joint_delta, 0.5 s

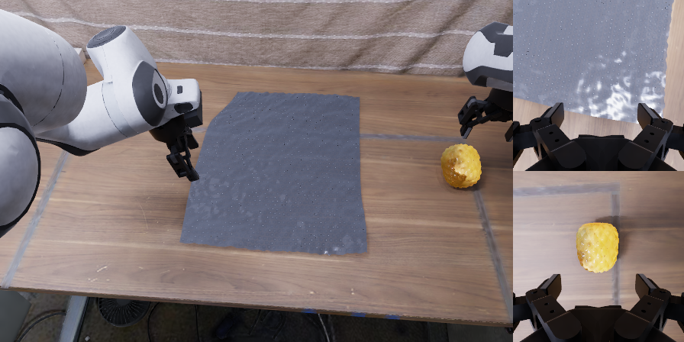R joints -32 30 14 -96 -9 125 -58, 632 -490 174, 0 -1 -100, -4 -100 1, 85. L joints 2 14 -9 -126 -25 140 48, 548 134 142, 0 -31 -95, -98 -16 6, 85. Camera -14 -36 871, 60 4 -80, 6 -100 0

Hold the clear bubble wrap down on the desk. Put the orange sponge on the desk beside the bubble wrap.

R498501502499501501498500
